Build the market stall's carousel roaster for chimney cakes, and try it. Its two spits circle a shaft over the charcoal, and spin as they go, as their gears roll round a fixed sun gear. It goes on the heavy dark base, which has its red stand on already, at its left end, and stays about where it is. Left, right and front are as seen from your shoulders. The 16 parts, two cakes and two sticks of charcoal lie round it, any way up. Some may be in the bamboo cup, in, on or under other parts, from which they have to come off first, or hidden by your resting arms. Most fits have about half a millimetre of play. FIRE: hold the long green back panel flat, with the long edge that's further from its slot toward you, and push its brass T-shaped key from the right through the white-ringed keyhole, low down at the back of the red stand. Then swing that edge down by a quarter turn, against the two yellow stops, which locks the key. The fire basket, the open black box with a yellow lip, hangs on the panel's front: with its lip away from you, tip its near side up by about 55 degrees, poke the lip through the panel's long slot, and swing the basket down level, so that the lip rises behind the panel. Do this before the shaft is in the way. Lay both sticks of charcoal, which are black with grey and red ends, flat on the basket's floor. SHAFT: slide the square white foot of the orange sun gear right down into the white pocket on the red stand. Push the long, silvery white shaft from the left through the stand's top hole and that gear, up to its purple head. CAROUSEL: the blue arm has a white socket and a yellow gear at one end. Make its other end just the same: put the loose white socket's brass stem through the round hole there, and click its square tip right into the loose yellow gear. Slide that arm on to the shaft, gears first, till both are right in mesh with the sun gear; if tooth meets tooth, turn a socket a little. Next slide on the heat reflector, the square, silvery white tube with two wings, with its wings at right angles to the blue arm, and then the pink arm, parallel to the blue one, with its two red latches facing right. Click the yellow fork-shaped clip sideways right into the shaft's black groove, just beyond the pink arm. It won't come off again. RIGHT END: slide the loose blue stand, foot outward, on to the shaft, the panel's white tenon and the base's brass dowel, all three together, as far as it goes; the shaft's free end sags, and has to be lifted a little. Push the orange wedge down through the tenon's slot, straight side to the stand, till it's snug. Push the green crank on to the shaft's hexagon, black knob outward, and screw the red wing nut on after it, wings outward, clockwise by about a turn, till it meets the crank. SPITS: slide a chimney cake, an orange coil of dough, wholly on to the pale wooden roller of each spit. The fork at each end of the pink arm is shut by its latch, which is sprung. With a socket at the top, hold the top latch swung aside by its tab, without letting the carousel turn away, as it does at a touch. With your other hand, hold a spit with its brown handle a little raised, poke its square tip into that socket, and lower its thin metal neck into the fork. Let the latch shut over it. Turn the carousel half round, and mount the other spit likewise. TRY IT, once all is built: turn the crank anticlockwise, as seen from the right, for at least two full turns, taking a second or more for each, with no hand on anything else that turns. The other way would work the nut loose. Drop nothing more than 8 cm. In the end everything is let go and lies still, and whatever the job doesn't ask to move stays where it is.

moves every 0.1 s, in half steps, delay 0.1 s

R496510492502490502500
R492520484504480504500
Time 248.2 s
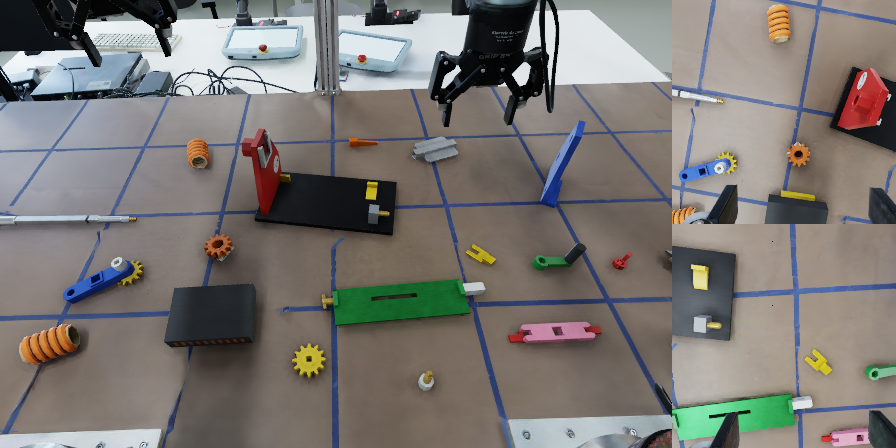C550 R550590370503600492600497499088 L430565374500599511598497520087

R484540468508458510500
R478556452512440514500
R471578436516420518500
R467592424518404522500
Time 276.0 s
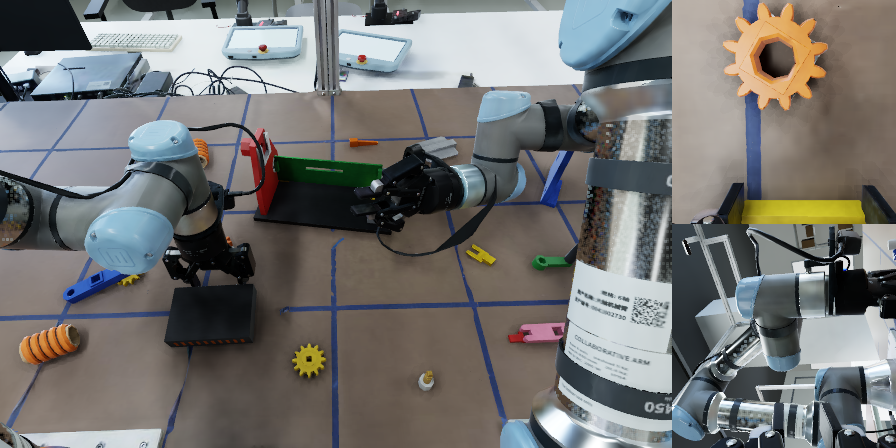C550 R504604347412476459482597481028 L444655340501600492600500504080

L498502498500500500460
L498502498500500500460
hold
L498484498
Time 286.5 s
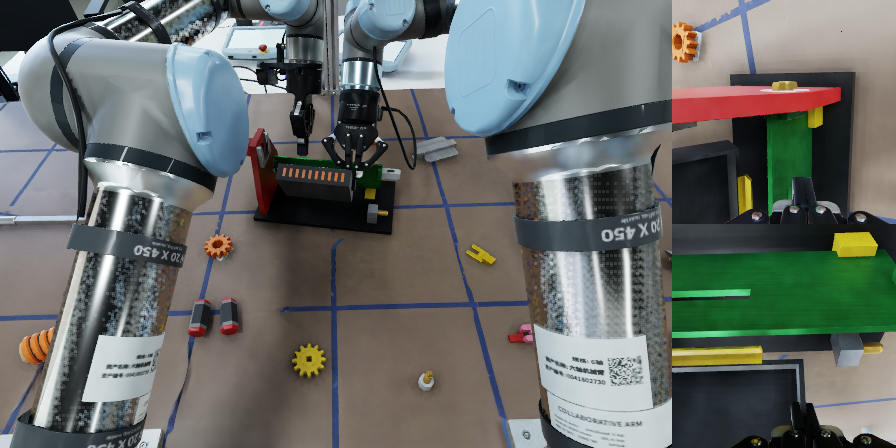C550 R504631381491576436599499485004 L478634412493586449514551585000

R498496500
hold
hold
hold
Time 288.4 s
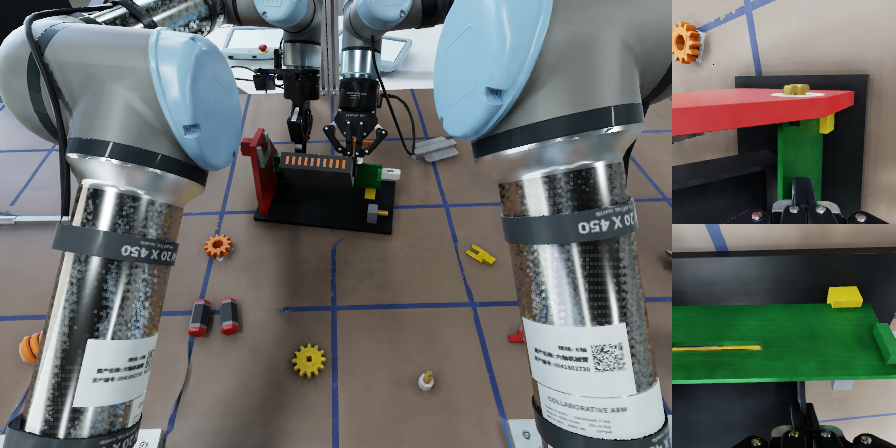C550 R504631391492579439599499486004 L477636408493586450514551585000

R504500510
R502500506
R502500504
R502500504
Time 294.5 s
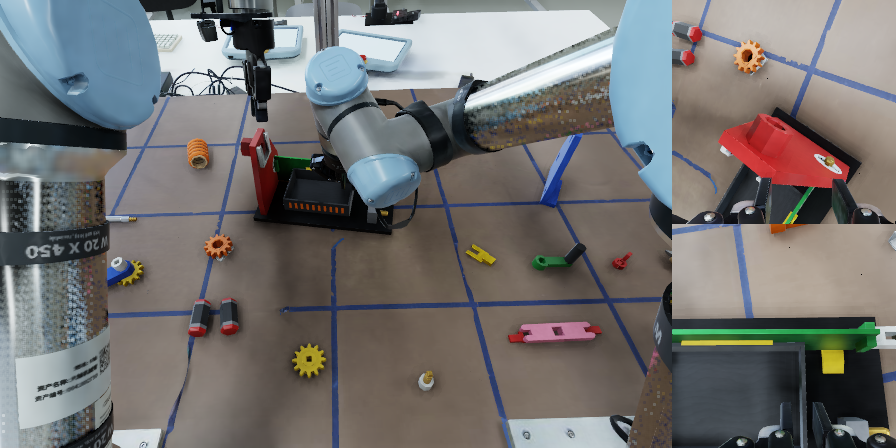C550 R502633385506593537599499487024 L458609407497594465458530586044

R385502359476478500508 L333494359530408522500
R371512345472476500500 L331498355530408520500
R363516335470474500500 L335502351530410516500
R359520331468472500500 L339508347528412514500
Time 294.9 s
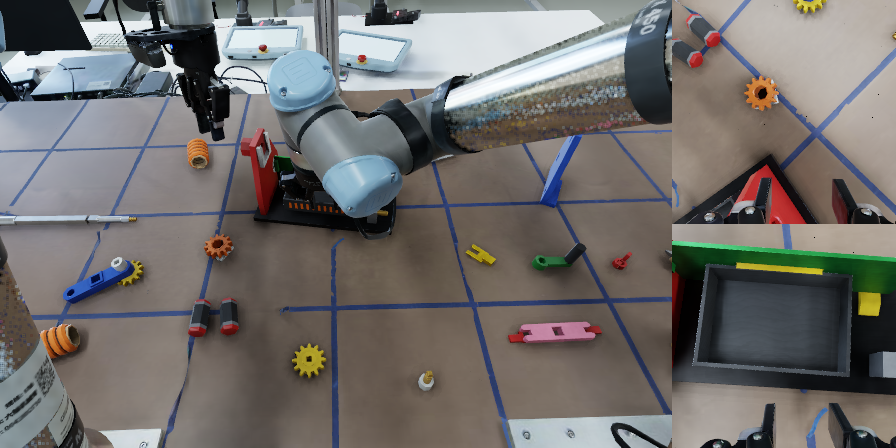C550 R489632370503596529600498495040 L438608391498597476426515566044

R355520327468472498500 L347516339526418512500
R355524327468472498500 L357522331524422510500
R359524331468472498500 L369530323522428506500
R365524337470474498500 L379538317520432504500
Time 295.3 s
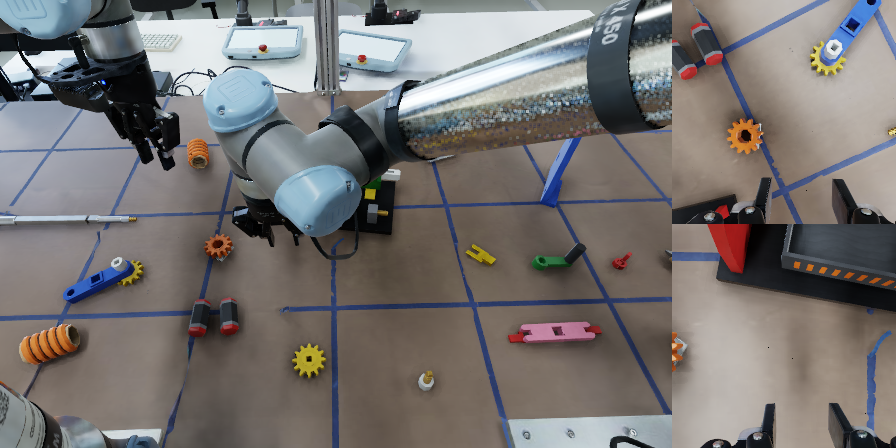C550 R472635349501599516600498507040 L419609372499599487408504538044

R383520357474478498500 L393540321518440504500
R399518377478480500500 L403544325518446502500
R421514403482484500500 L419540347514454502500
R437512423486488500500 L433536365512460502500
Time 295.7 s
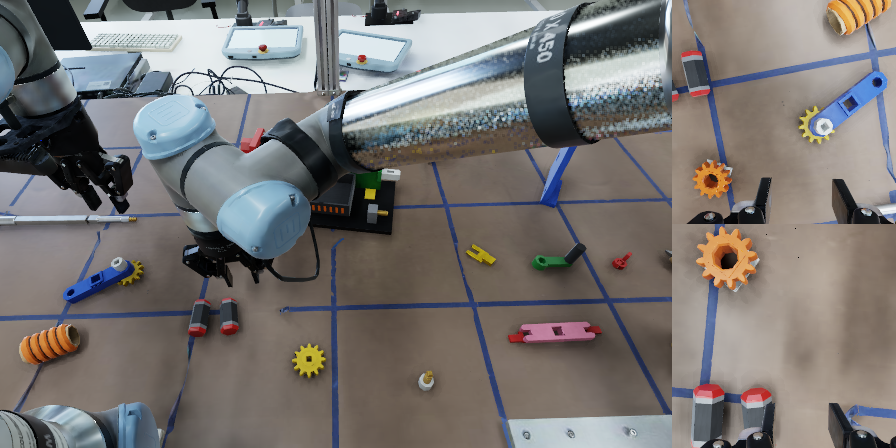C550 R457637332500600505598499518040 L405613351500600495401501513044

R458508448490492500500 L449528398510470500500
R474506468494496500500 L461522422508476500500
R486504482 L474514450506486500500
R494504492 L484508470504492500500
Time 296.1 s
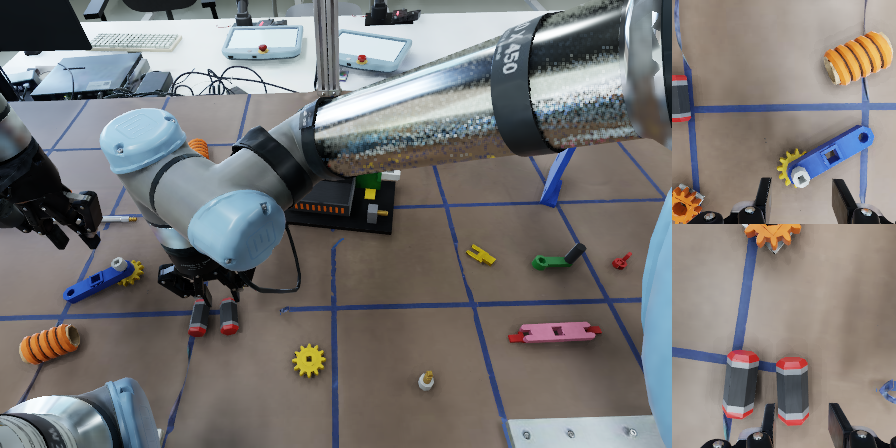C550 R451638325500600501598500522040 L398617337500600499400500499044

R496502496 L492504484
L496502492
L498500496
hold
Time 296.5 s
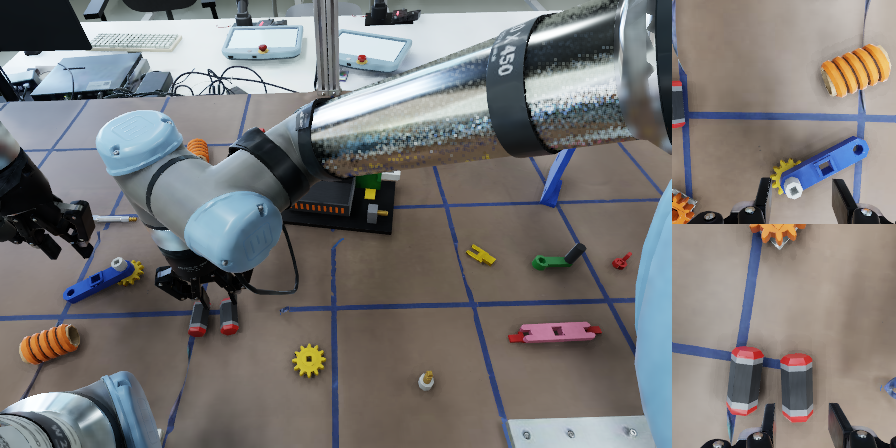C550 R451638324500600500598500522040 L397618334500600500400500496044

hold
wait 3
R502516498
R504534496
R504554494502498498500
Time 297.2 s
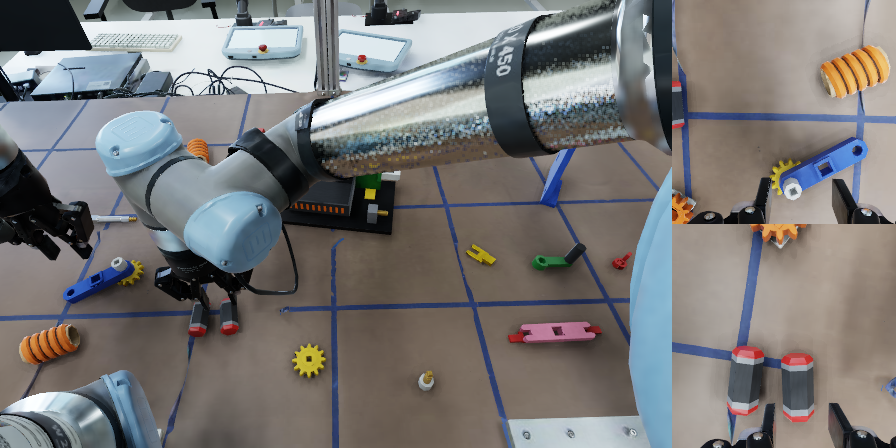C550 R451638324500600500598500522040 L397618334500600501400500496044

R504568492
R504572494
R504574496
R502564498
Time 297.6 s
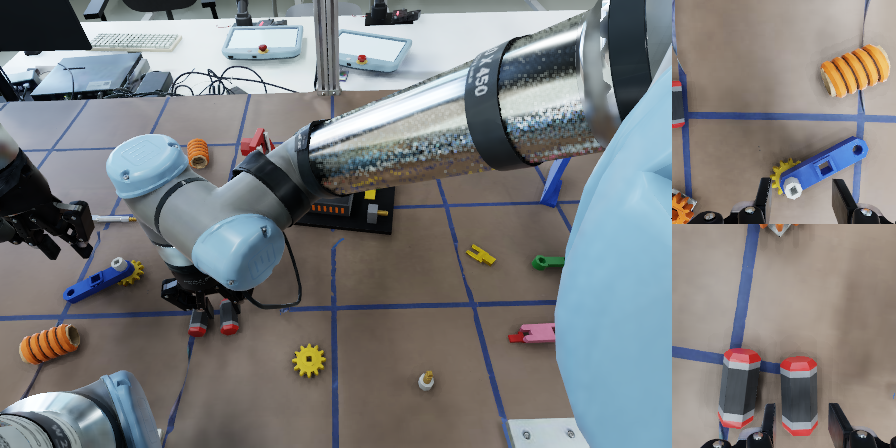C550 R451646323501600500598499522040 L397618334500600501400500496044

R502556498
R502540498
R502526498
R502514498500500500460
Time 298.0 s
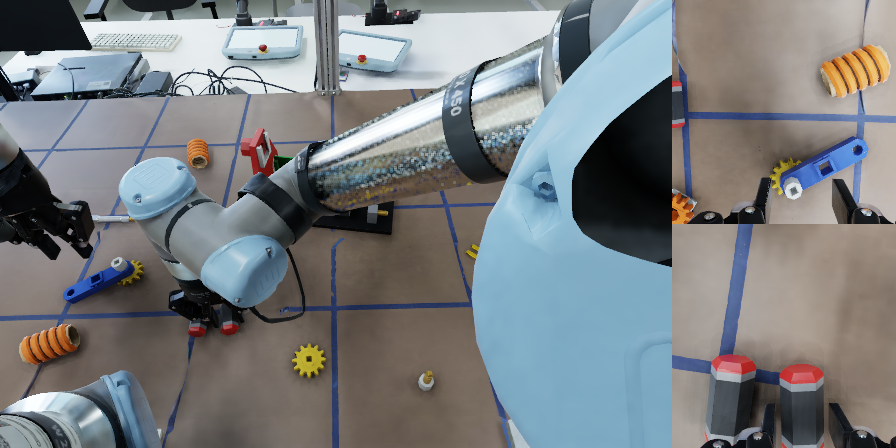C550 R451652323501600501597499522040 L397618334500600501400500496044

R502508500500500500460
R500504500500500500460
hold
R500502500500500500471
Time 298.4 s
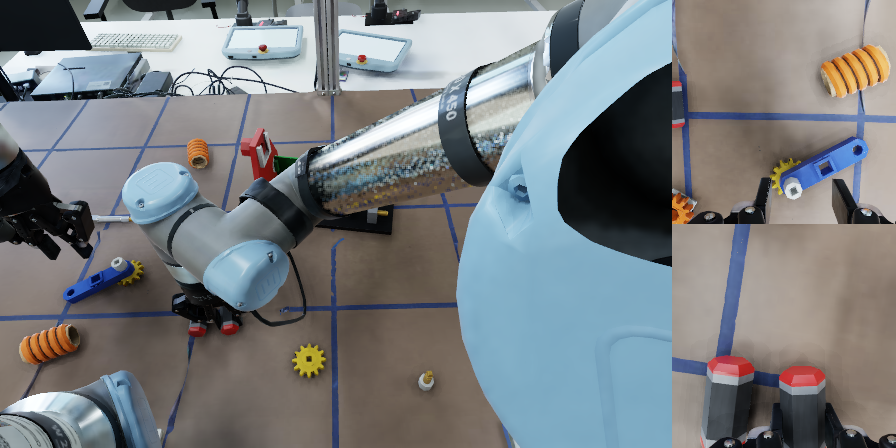C550 R451654323501600501597499522029 L397618334500600501400500496044

R500500500500500500471
R500500500500500500471
hold
R502484500
R502466500
R504444504
R506422508
R520422534500506500490
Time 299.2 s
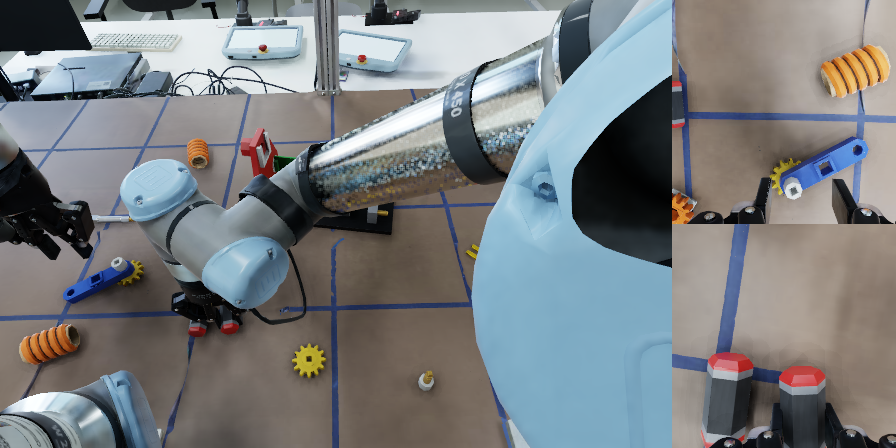C550 R452651323501600500597499522029 L397618334500600501400500496044

R534432556502510500490
R559446592502516500490
R579456623502520500490
R597462649502524500490 L514508496
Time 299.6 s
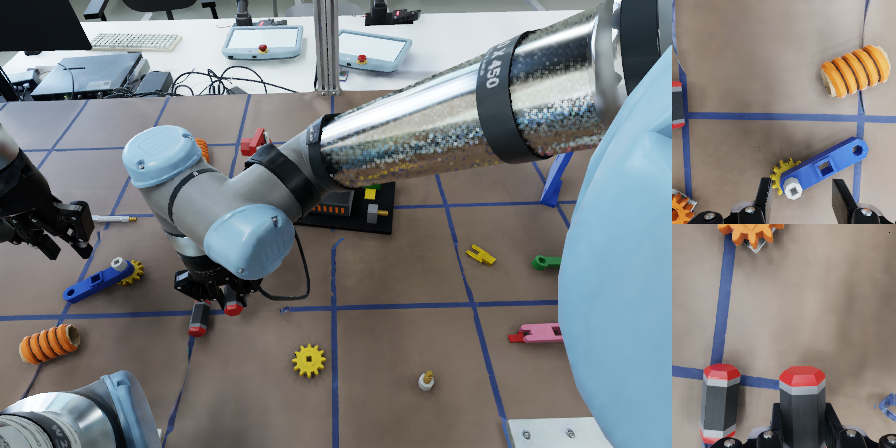C550 R455644329501600501598498519029 L397618334500600501400500496044

R609464665502528500490 L530516494
R615466675502528500490 L566534487
R619466681502530500490 L598548479
R619466683504530500490 L630564471
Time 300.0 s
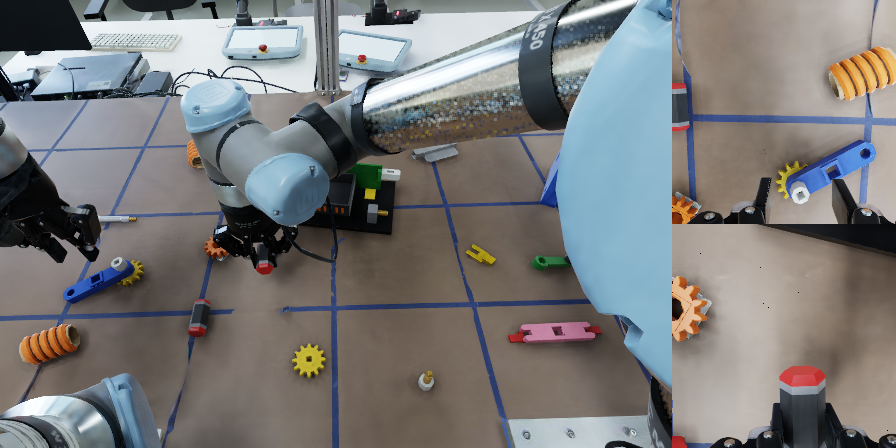C550 R467640347502600501600498508029 L400620333500600501400500496044

R621466683504530500490 L652576465
R617468677504530500490 L660580463
R613474669502528500490 L660582463
R601480649502524500490 L644572465
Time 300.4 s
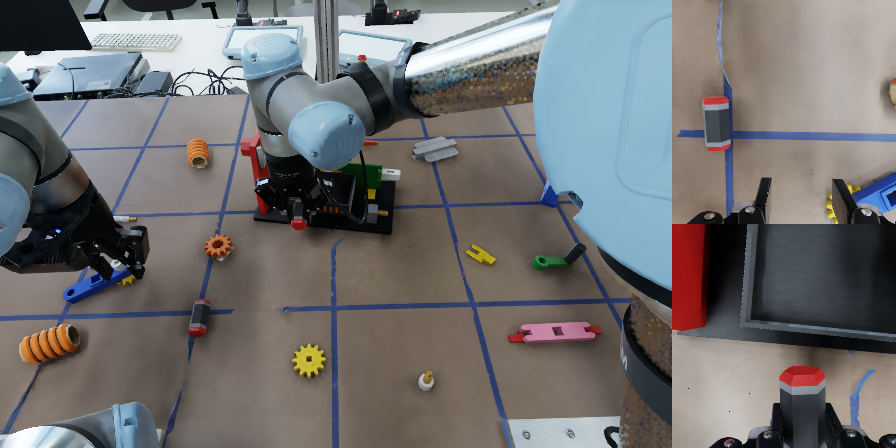C550 R481637369502600502600498496029 L417628330500600501400500496044

R589486631500522500490 L626564469
R569506601500516500490 L598550475
R551522574500512500490 L576538481
R534540546500508500490 L550526486
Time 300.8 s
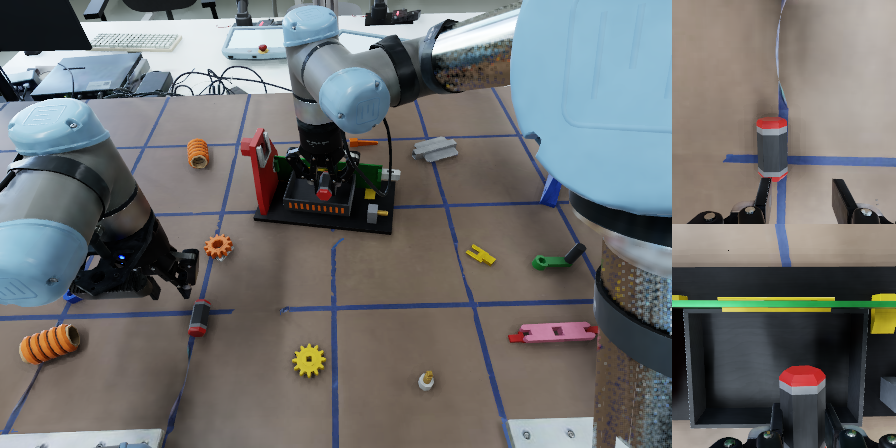C550 R492636385502600502599498486029 L433636326500600501400500496044

R520552528 L530516492
R510550516 L516508496
R504548508 L508504498
R502534504 L504502498
